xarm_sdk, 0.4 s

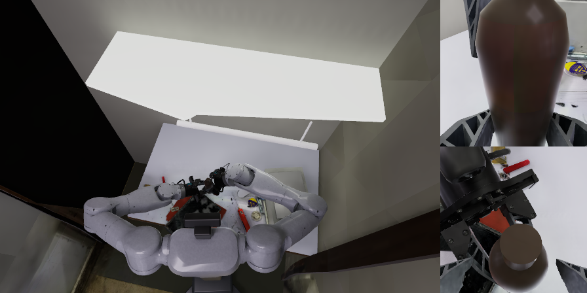R 357 -6 156, 17 60 -78, 97 -26 1, 69. L 363 -5 97, 31 -85 -42, -94 -34 0, 35. Camera -126 -44 1390, 49 -2 -87, -2 -100 1
right.set_servo_cartesian([356.9, -6.4, 156.3, 179.4, -38.7, 75.2])
right.set_gripper_position(746)
left.set_servo_cartesian([362.8, -4.8, 97.0, -179.7, -65.3, -70.2])
left.set_gripper_position(376)

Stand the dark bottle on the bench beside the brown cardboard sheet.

right.set_servo_cartesian([336.0, -10.4, 148.1, 176.2, -29.9, 97.9])
right.set_gripper_position(754)
left.set_servo_cartesian([352.3, 76.5, 95.6, -180.1, -65.2, -62.3])
left.set_gripper_position(0)
